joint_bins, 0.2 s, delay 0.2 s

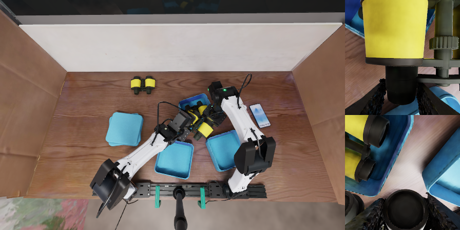R joints 12 111 97 -80 -7 52, 337 -161 136, -11 8 -99, -65 -76 1, 48. L joints -43 94 66 -31 2 -1, 304 -24 123, 37 -35 -86, -66 -75 2, 34. Camera 65 28 898, 38 1 -93, 0 -100 -1

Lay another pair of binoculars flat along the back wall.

126 131 132 126 129 126 176 129 129 129 127 128 129 0
